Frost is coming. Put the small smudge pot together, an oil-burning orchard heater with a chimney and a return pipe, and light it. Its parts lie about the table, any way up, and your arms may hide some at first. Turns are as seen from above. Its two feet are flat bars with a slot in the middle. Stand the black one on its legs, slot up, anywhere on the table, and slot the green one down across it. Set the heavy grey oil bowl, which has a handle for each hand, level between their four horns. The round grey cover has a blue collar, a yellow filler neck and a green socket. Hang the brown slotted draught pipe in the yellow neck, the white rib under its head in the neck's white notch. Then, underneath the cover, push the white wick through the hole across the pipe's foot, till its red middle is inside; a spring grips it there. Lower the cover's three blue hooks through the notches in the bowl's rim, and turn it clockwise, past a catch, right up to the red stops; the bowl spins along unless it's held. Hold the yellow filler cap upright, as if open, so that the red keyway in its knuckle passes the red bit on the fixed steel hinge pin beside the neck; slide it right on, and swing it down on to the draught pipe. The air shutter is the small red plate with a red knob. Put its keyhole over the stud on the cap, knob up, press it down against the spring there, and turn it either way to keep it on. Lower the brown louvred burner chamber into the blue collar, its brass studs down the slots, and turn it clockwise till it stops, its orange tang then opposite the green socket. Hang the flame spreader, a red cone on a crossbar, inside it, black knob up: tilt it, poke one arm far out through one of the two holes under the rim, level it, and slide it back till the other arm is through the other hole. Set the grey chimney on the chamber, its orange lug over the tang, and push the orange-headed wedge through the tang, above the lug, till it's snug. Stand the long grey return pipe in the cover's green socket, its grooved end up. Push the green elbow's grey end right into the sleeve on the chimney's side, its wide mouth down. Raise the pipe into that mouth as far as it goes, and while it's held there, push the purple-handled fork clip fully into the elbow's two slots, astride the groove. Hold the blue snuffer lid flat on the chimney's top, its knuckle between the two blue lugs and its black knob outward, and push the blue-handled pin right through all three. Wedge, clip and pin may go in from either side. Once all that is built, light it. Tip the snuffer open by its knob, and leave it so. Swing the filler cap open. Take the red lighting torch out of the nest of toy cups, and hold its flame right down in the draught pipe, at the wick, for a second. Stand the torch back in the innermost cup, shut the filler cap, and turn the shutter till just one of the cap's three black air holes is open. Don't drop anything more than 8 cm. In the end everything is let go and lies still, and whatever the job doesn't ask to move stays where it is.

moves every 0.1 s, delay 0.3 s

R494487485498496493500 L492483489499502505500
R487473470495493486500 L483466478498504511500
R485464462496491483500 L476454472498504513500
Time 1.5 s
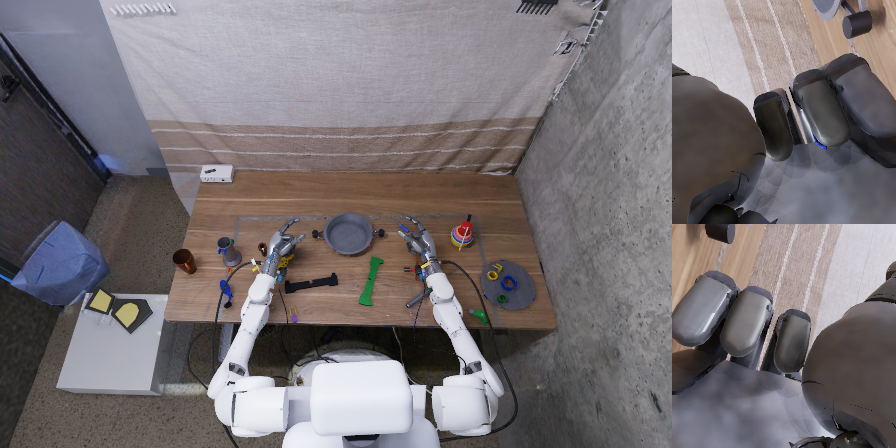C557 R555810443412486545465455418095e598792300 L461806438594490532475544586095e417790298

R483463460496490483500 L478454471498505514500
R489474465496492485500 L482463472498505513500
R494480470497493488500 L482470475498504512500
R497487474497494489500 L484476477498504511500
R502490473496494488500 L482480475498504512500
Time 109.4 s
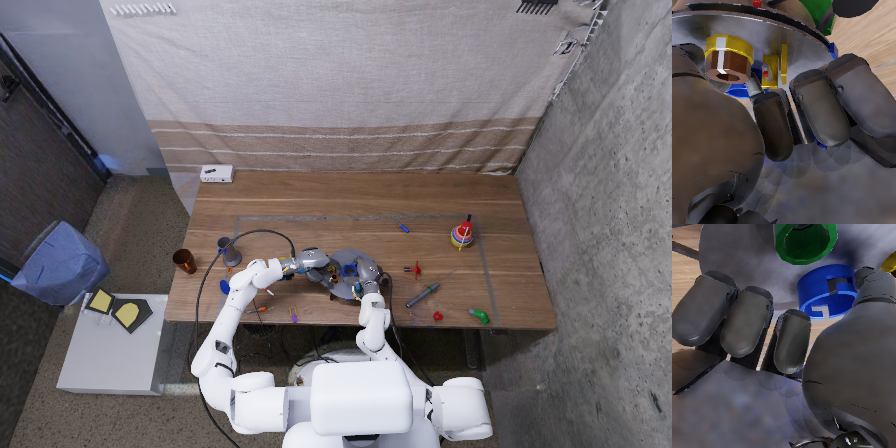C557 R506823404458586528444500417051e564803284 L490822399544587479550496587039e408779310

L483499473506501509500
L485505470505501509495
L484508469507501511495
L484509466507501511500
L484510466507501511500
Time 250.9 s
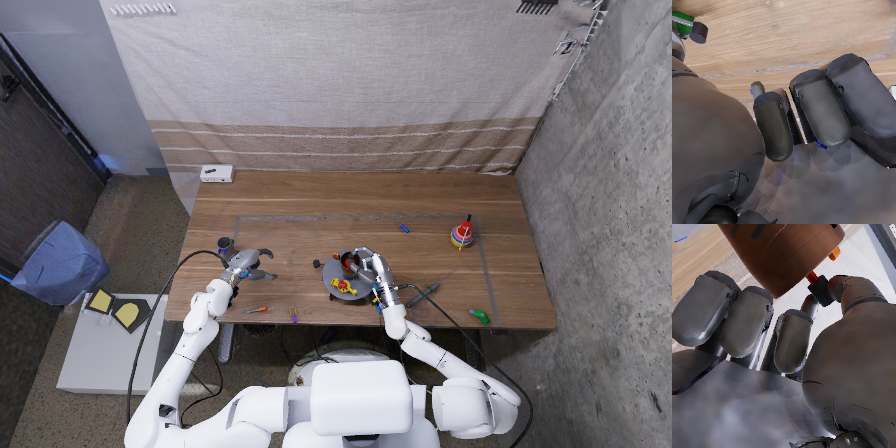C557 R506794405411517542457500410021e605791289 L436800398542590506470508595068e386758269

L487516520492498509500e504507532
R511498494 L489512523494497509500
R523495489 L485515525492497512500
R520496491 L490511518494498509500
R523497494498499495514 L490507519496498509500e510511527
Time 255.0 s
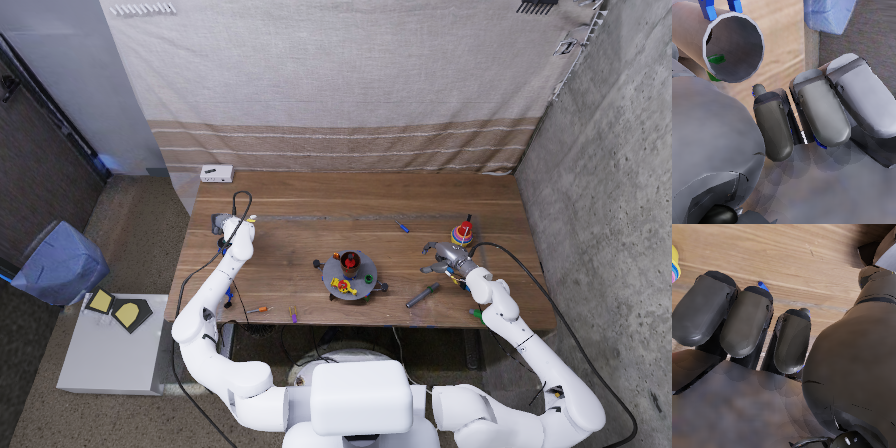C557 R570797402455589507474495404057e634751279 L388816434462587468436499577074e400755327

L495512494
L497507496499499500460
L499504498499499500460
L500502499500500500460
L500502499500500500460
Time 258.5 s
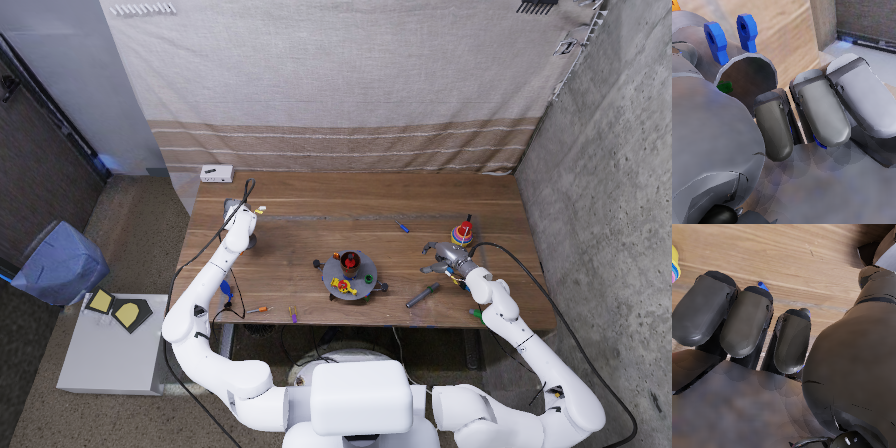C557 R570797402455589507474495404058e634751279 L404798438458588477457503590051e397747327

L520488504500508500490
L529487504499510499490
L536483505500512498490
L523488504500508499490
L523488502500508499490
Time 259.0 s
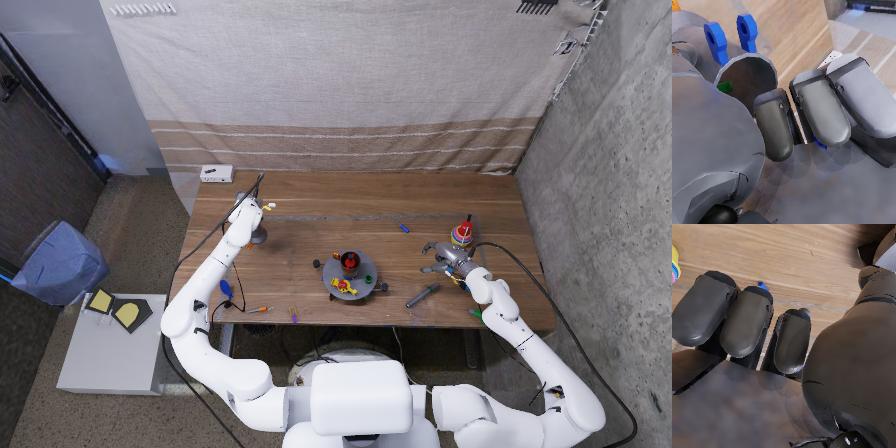C557 R570797402455589507474495404058e634751279 L416791441456588483473504596051e397744329

L529486501500511499490
L535483501501513499490
L523487502501508499490
L524488500500508499490
L530486498500511499490e502489505
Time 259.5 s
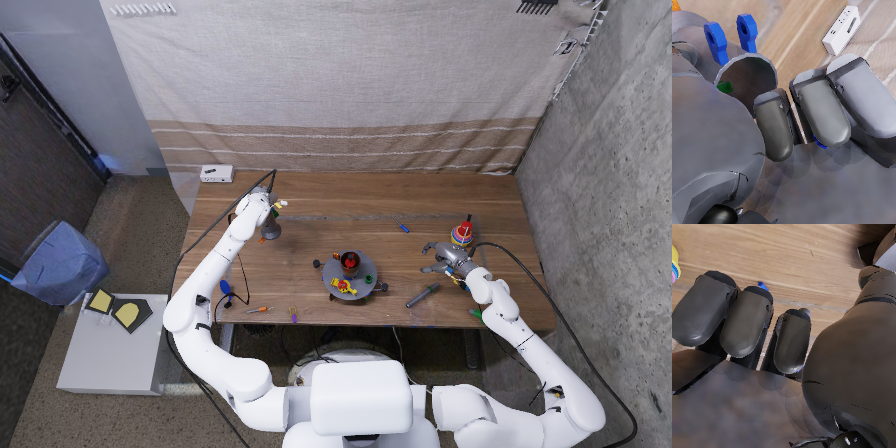C557 R570797402455589507474495404058e634751279 L430785442454589492491505599051e399741332

L536483498501513499490e503488506
L521489499501508500490
L522491497500508499490
L530490494500512499490
L536486494500514499490
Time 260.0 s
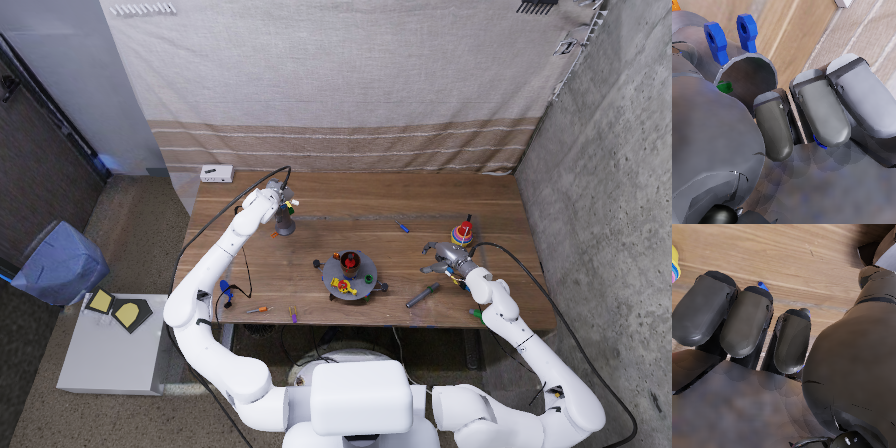C557 R570797402455589507474495404058e634751279 L443777442455589501508503600051e400738335

L535486492501514499490
L535486491501514499490
L532488490501513500490
L533488489501513500490
L534489487501514500490
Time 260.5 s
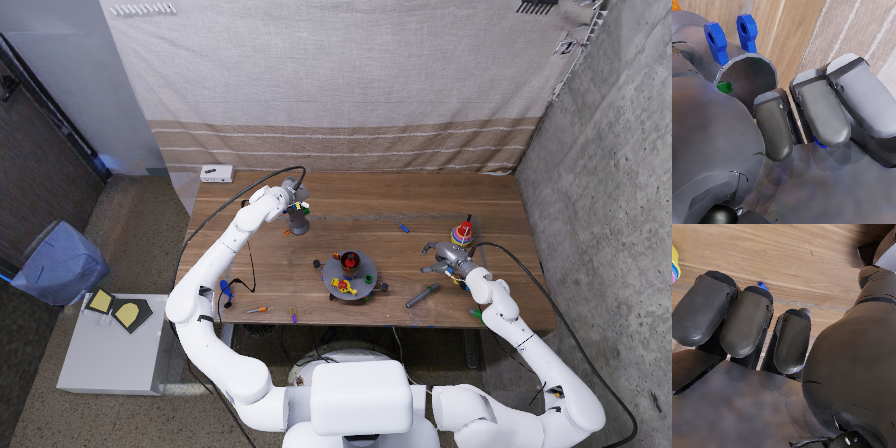C557 R570797402455589507474495404058e634751279 L458772439457590511529503596051e402735337

L531490487501513499490
L530491485500514500490
L531492482500515500490
L529493484501513500490
L527495482501513500490
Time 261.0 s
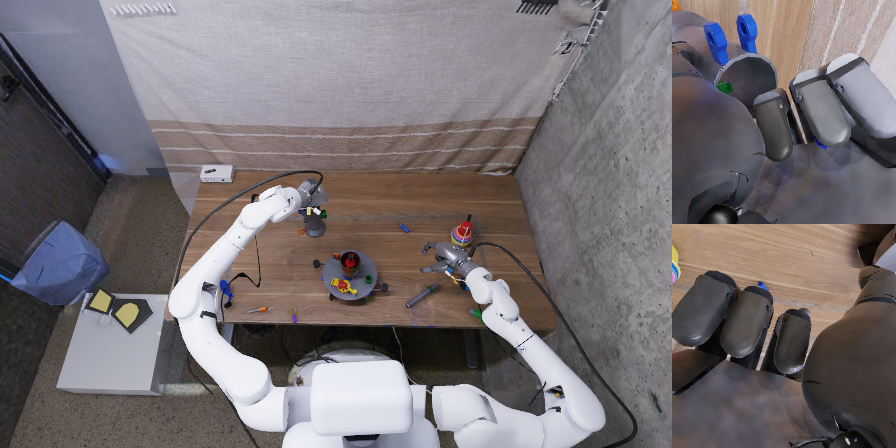C557 R570797402455589507474495404058e634751279 L473767434461589522550501586051e404733339

L529495479501515500490
L526495481500513500490
L525496479500513500490
L526497475501515501490
L522498478501513501490
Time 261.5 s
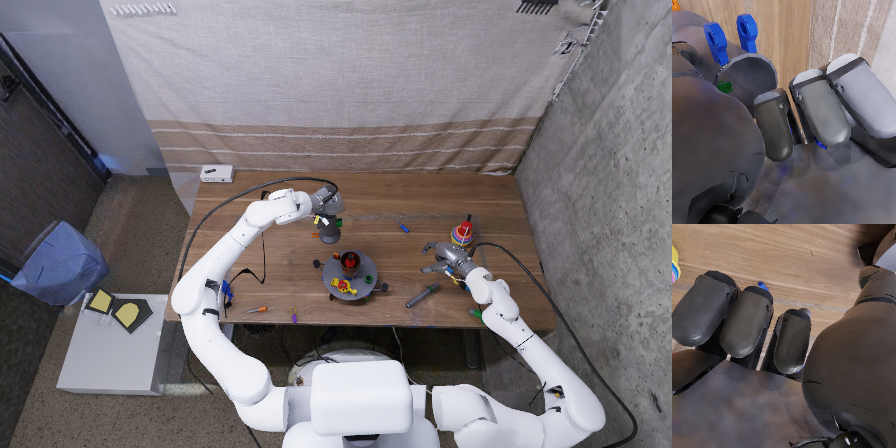C557 R570797402455589507474495404058e634751279 L487763425467589532570500572051e406732341

L520498479500512500490
L517499480500511500490
L516500480500510501490
L514500483500508501490
L509500490500505500490
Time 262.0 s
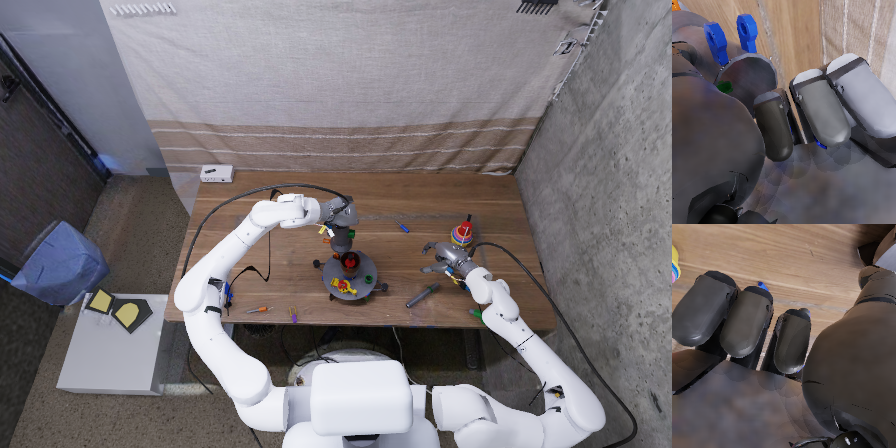C557 R570797402455589507474495404058e634751279 L497762415474588540584500555051e408731343

L506504493500504500490
L505507493500504500490
L506508493500503500490
L505508493499503500490
L505508493
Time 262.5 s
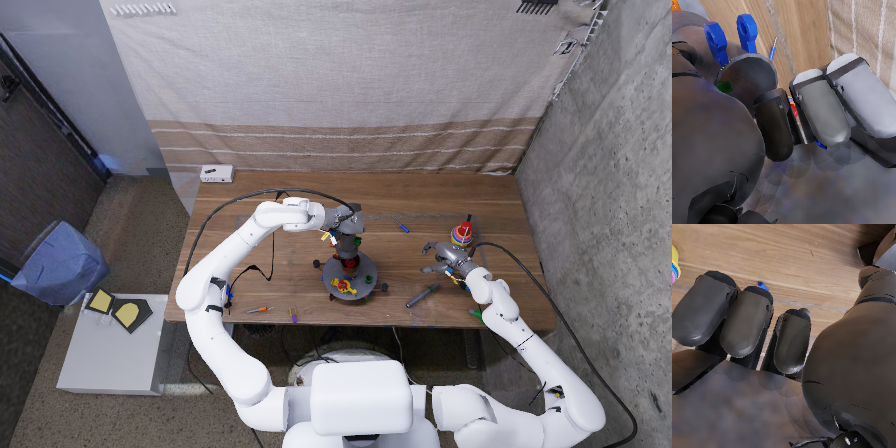C557 R570797402455589507474495404058e634751279 L502762410478587544589500545051e408731344

L505508494499502500490
L505508494499503500490
L504506495
L502504497
L501503498
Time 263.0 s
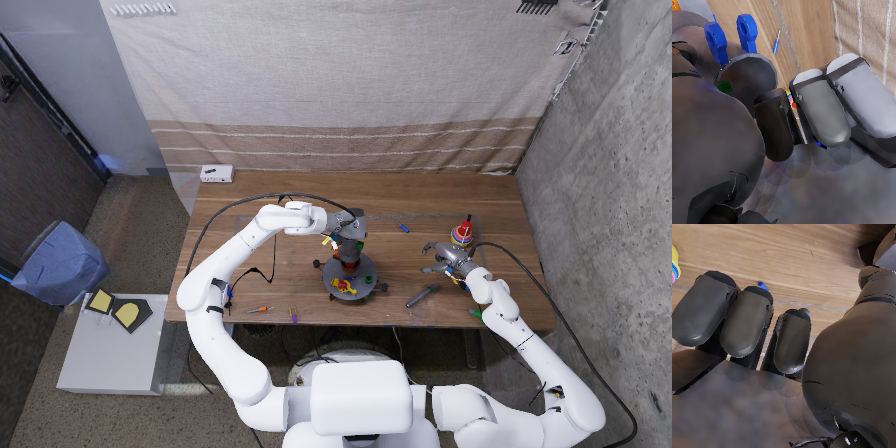C557 R570797402455589507474495404058e634751279 L504765408479587545591500542051e408732343

L501503498
L501503498
L501502498
L501502499
hold
hold
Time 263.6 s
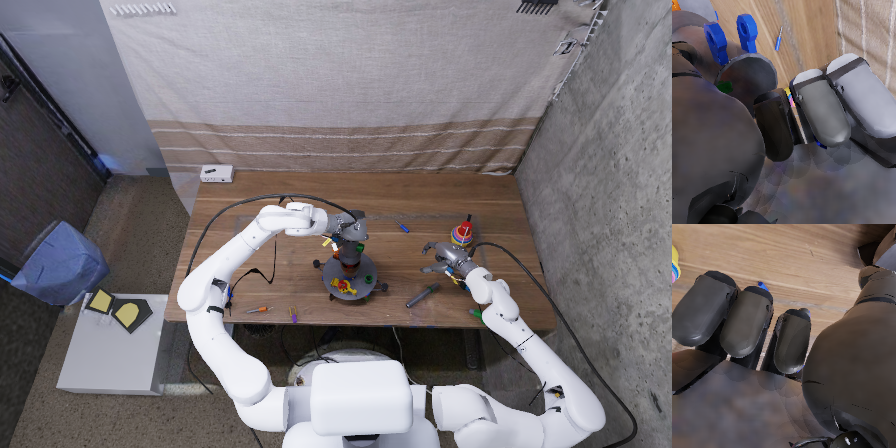C557 R570797402455589507474495404058e634751279 L504766407480587545591500541051e409732343

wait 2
L501503500
L501505499501499499490
L500507500
L499507499
L499506501
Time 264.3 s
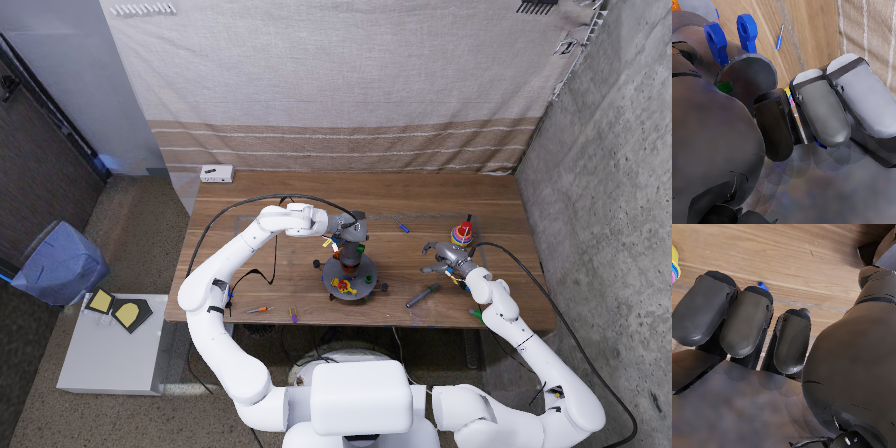C557 R570797402455589507474495404058e634751279 L505767406480587545591500541051e409733343

L499503501
hold
L499499501
L499498501
hold
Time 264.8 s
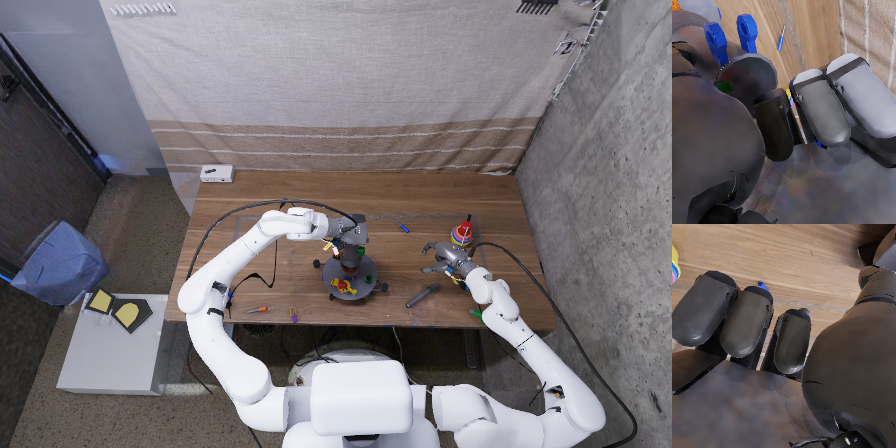C557 R570797402455589507474495404058e634751279 L505770406480587545591499541051e408735343

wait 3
L499502500
L498503501499501500490
L499505501
L500506500
L501506499
L501506498
L501506498
L501507499
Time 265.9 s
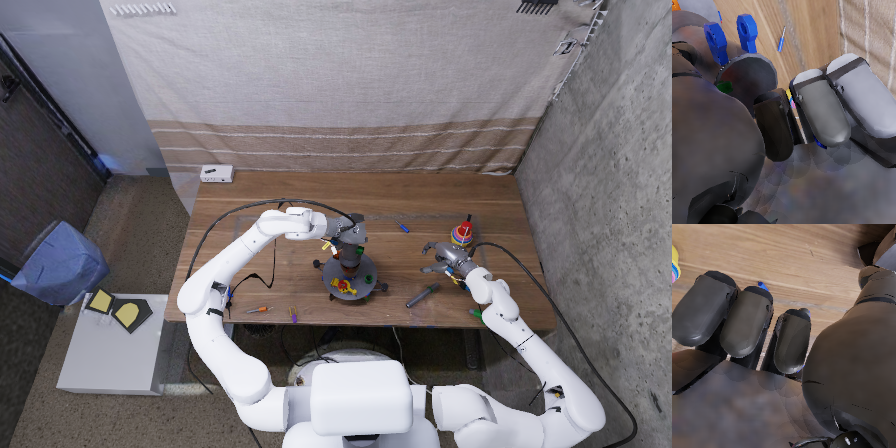C557 R570797402455589507474495404058e634751279 L504771407481587545591499541051e408735342

L500505499
L500504499
L500502499
hold
hold
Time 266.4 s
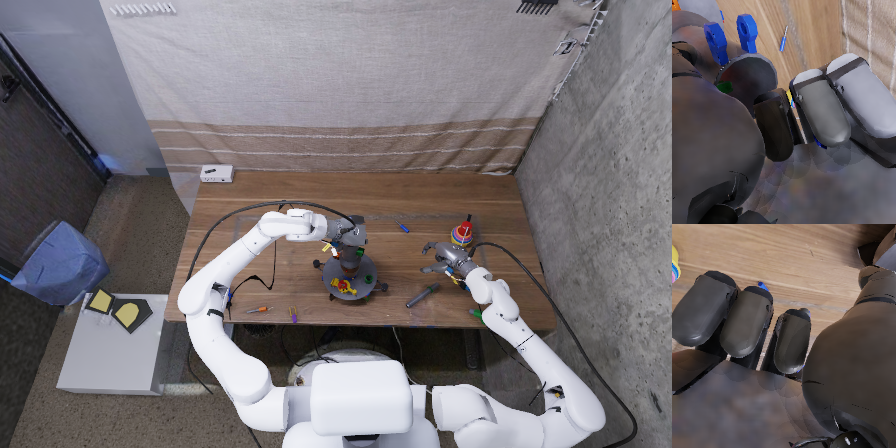C557 R570797402455589507474495404058e634751279 L504772407481587545592499540051e408736342

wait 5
L501503500
L502506500
L501507499
L501506499
L501505499
L501505500
L501504500
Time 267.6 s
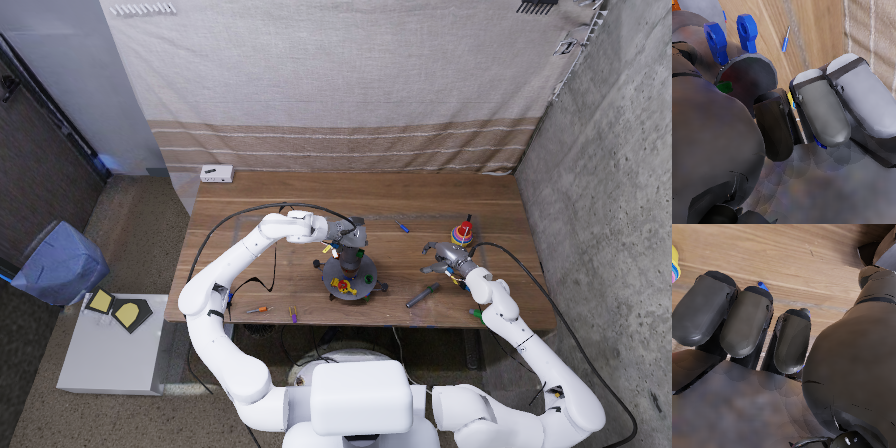C557 R570797402455589507474495404058e634751279 L505775406481587545591500540051e408737342

L501504500
L500502500
hold
hold
L501502499
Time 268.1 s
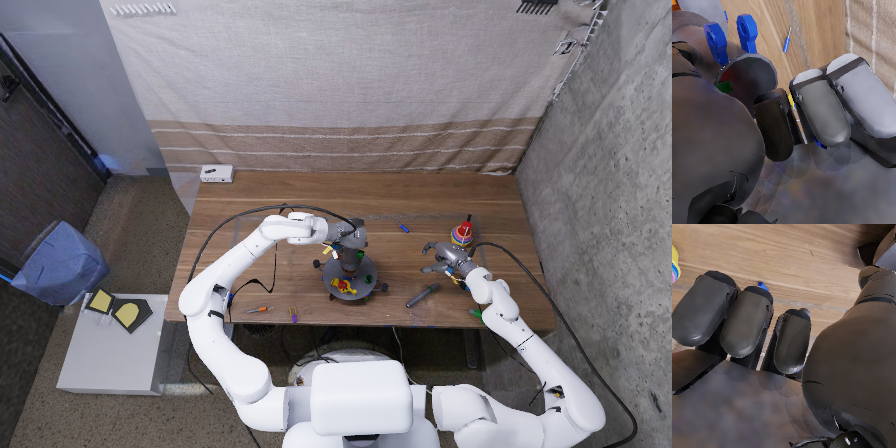C557 R570797402455589507474495404058e634751279 L505777407481587545591499540051e408738342

L501502499
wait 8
L500502500500500501531
L500502500500500501531
L500502499500500500523
L500500500
hold
hold
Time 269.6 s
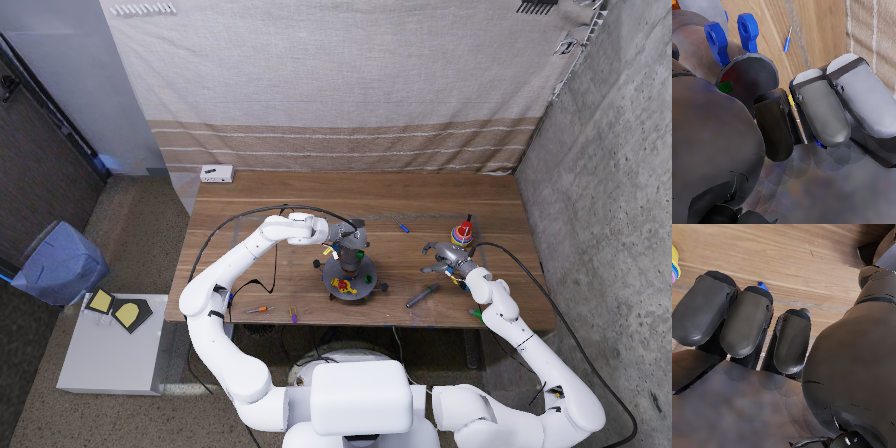C557 R570797402455589507474495404058e634751279 L505777406481587545592500540074e408738342

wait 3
L502487494
L505475487
L504467483498499497484
L499467483496498494484
L491474487493496490483
L486481489490494487489
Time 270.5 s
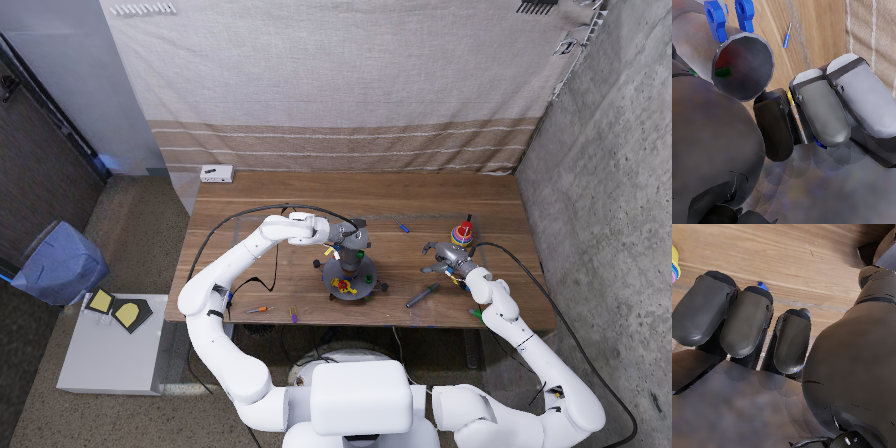C557 R570797402455589507474495404058e634751279 L506771403481588543591499541072e407737341

L482490491489493487486
L480494492489493487490
L478499493488492487491
L476503495488491487494
L474508496489491487500
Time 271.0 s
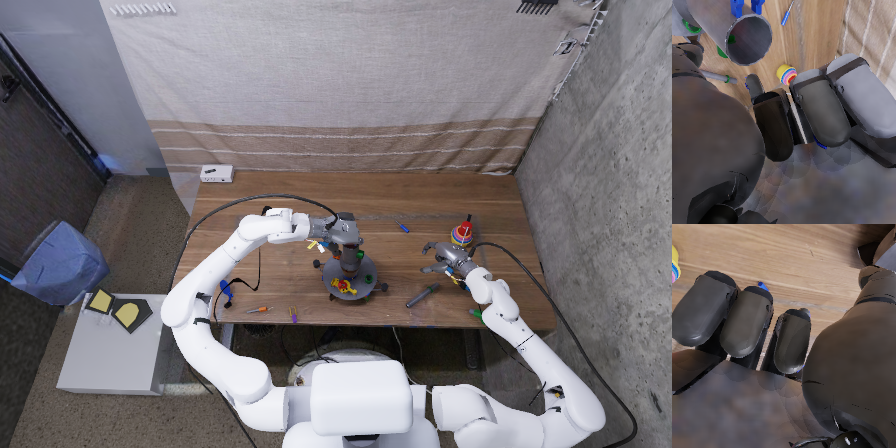C557 R570797402455589507474495404058e634751279 L501760396497596529586488549041e398735333

L472511496489490487500
L469515496488489488500
L468518495488489489500
L468522495489488490500
L467524495490488491500
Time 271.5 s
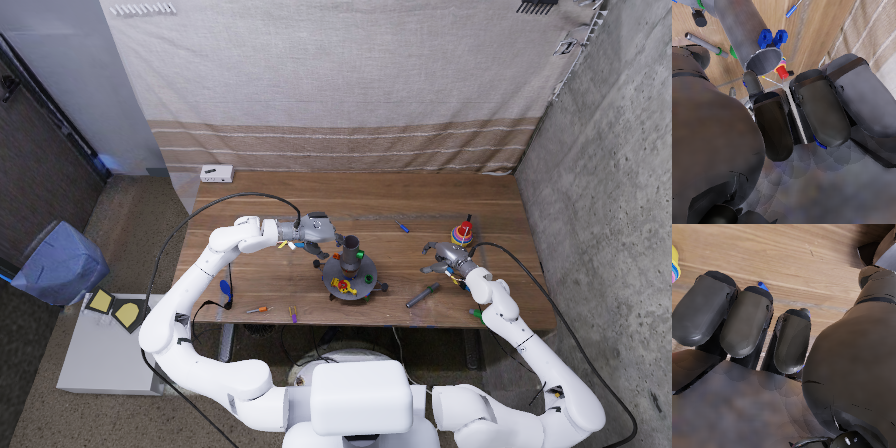C557 R570797402455589507474495404058e634751279 L489761394519598512573478565033e388737318

L477519495493492494500
L479520494494493495500e494499478
L476523494493491493500e495501475
L474525495492490494500
L474528493493491495500
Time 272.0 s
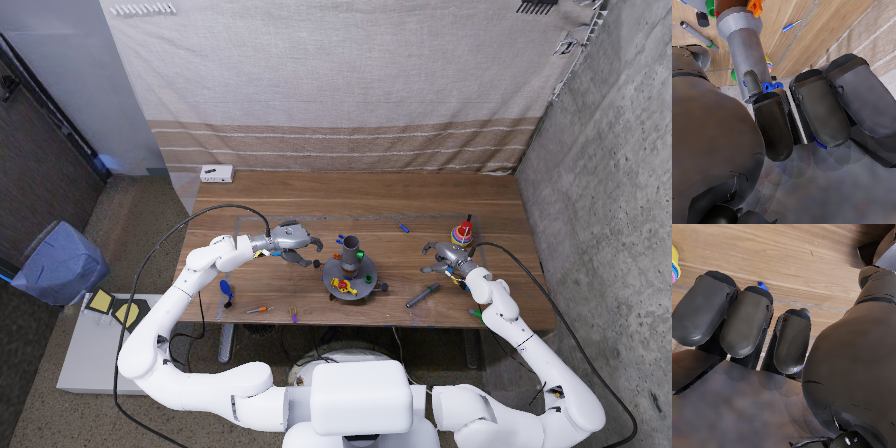C557 R570797402455589507474495404058e634751279 L475769392533594503557478579033e382734302

L474528493494491495500
L471531492493490495500
L482522494495494497500
L483523493495494498500e500511485
L479523494495492497500e501514481
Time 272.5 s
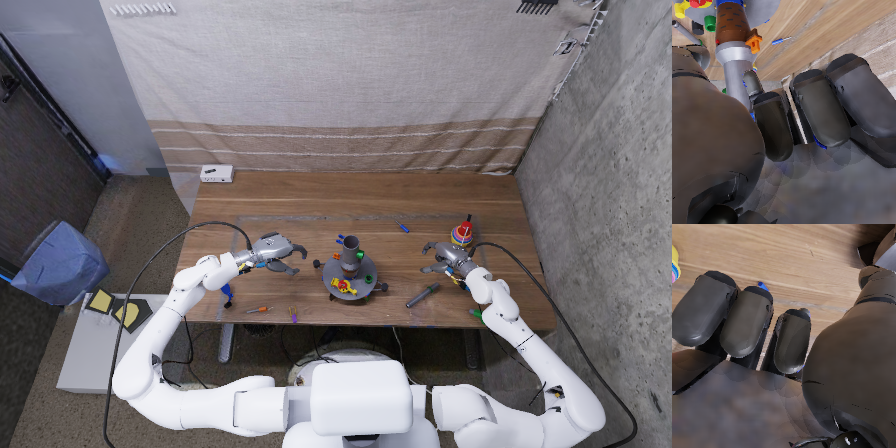C557 R570797402455589507474495404058e634751279 L462779390543590501541480589033e381737291

L474530493494491496500
L483521494496494497500
L484520494497494498500e504526482
L480522494497493498500e506534477
L475527494496491496500
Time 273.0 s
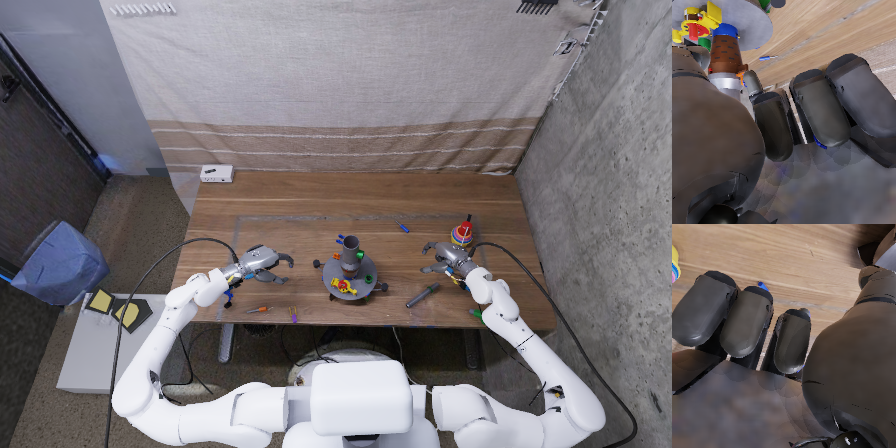C557 R570797402455589507474495404058e634751279 L452790388548588499528485595033e381743282

L484516497498494497500
L485518496497495499500
L481522495497493499500e508520484
L476529493497491498500e509523481
L485518495498494497500
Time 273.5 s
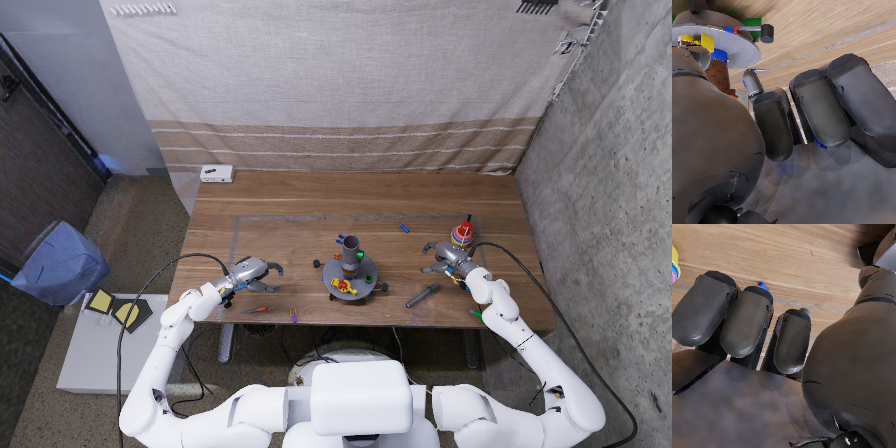C557 R570797402455589507474495404058e634751279 L443800385551586501518489598033e384753273

L485518495498495499500
L482524494498494499500
L478531492497493499500
L487521494497495499500
L489521494497495499500
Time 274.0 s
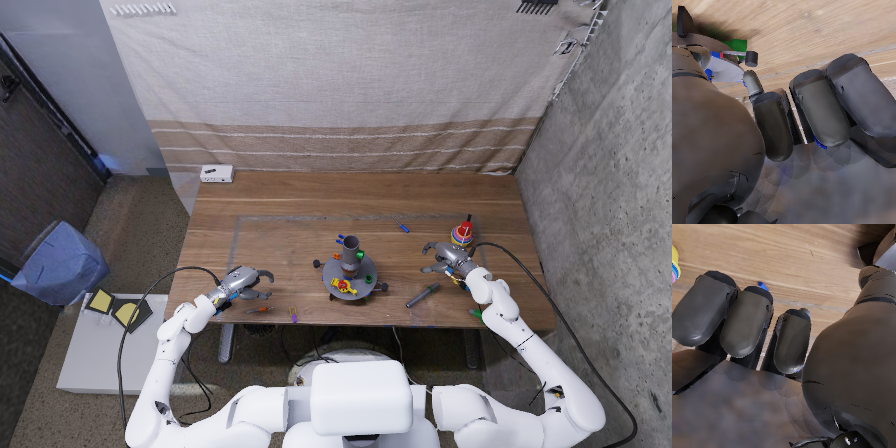C557 R570797402455589507474495404058e634751279 L434810383552585503507492599033e386759268

L485526493498494500500
L482531491497494500500
L489522493498496499500
L491518495498496499500
L492516496499496499500
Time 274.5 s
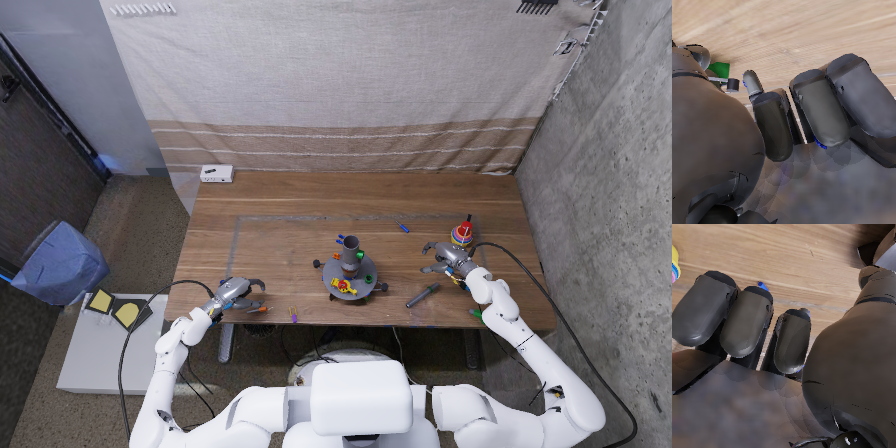C557 R570797402455589507474495404058e634751279 L426822380552585506497496600033e388762264

L492515496499497500500
L494513496499497500500
L495510498
L496509497499498500500
L497508498
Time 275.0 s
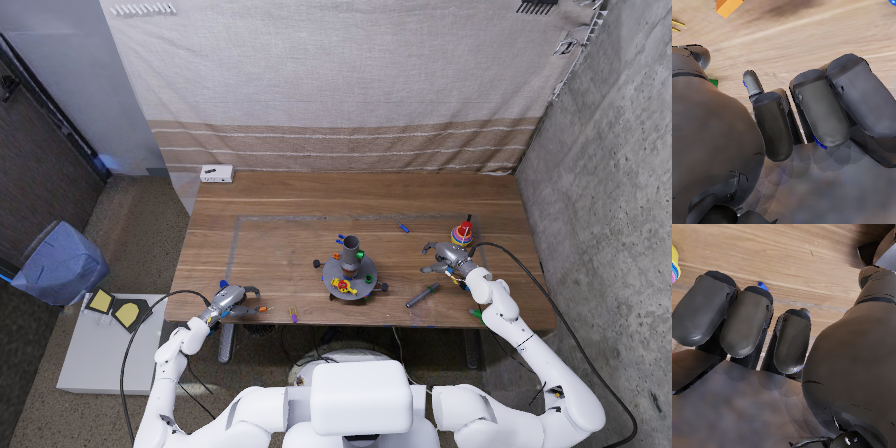C557 R570797402455589507474495404058e634751279 L421831378552585507490498599033e390765262

L497507498499499499500
L497508498499498499500
L497507499
L499504499
L500502499
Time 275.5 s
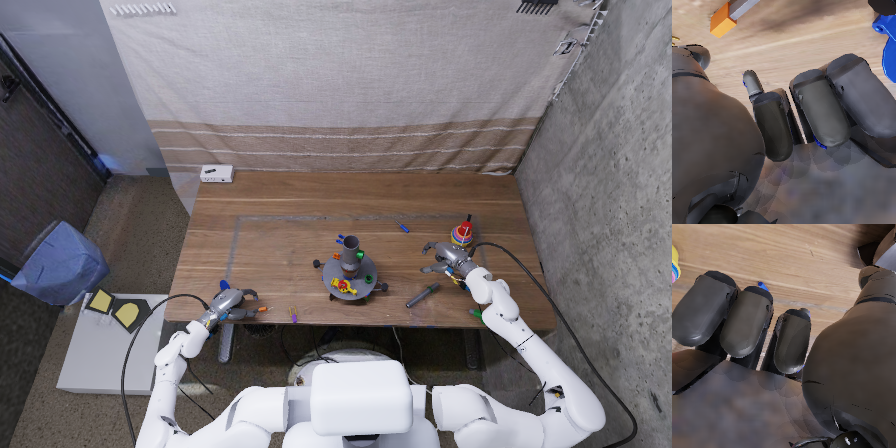C557 R570797402455589507474495404058e634751279 L418835377552585507487499599033e391766262

hold
hold
L506508500
L510513500
L510514500
L507511501500499500493
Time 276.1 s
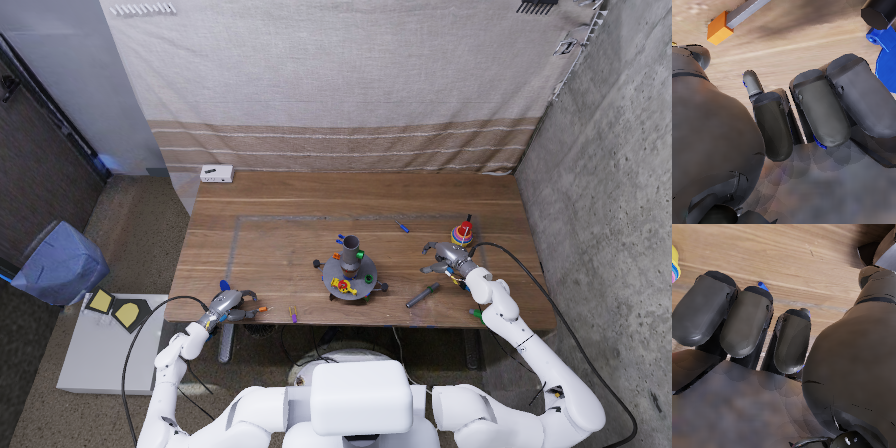C557 R570797402455589507474495404058e634751279 L418836377552585508486499599033e391767262

L506509501500499500493
L506508500
L506506501
L503504501
L503504500
